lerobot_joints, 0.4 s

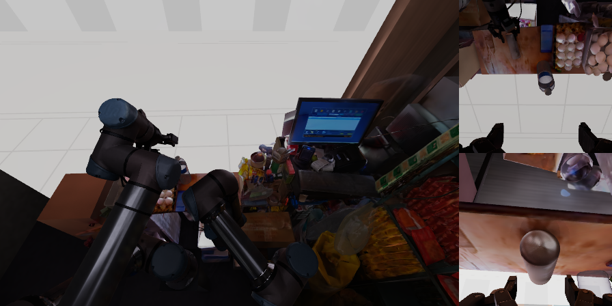R joints 133 -20 122 -246 -118 19, 406 149 67, 84 14 -52, -17 98 -2, 60. L joints 72 -125 112 -103 -82 -16, 380 293 614, 48 -2 -88, 0 100 -2, 87. Camera -118 37 1161, 64 -2 -77, -2 -100 1
{"right_j1.pos": 133.4, "right_j2.pos": -19.9, "right_j3.pos": 122.5, "right_j4.pos": -246.1, "right_j5.pos": -118.0, "right_j6.pos": 18.5, "right_grip.pos": 68, "left_j1.pos": 71.7, "left_j2.pos": -125.4, "left_j3.pos": 111.8, "left_j4.pos": -103.1, "left_j5.pos": -82.0, "left_j6.pos": -16.4, "left_grip.pos": 100}

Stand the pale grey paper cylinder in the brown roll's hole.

{"right_j1.pos": 135.1, "right_j2.pos": -12.6, "right_j3.pos": 118.6, "right_j4.pos": -259.3, "right_j5.pos": -121.2, "right_j6.pos": 14.7, "right_grip.pos": 68, "left_j1.pos": 71.7, "left_j2.pos": -125.4, "left_j3.pos": 111.8, "left_j4.pos": -103.1, "left_j5.pos": -82.0, "left_j6.pos": -16.4, "left_grip.pos": 100}
